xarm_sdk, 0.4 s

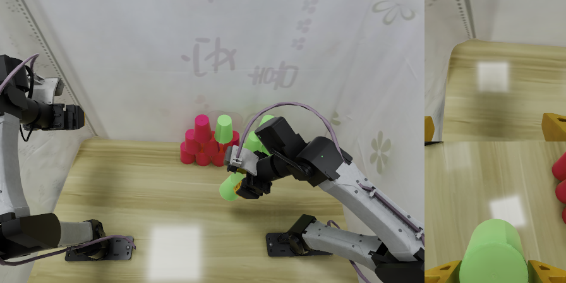R 120 -113 237, 10 60 -79, 98 -21 -4, 44. L 271 355 310, 49 0 -87, 2 -100 1, 74. Camera -155 -40 860, 54 -1 -84, -2 -100 0
right.set_servo_cartesian([120.0, -113.2, 237.2, -177.4, -37.7, 76.5])
right.set_gripper_position(398)
left.set_servo_cartesian([271.5, 355.3, 310.1, 179.6, -29.0, 1.3])
left.set_gripper_position(672)

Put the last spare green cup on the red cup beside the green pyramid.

right.set_servo_cartesian([200.2, -147.9, 322.7, -180.6, -48.3, 77.7])
right.set_gripper_position(381)
left.set_servo_cartesian([271.6, 355.2, 310.1, 179.5, -29.1, 1.3])
left.set_gripper_position(681)
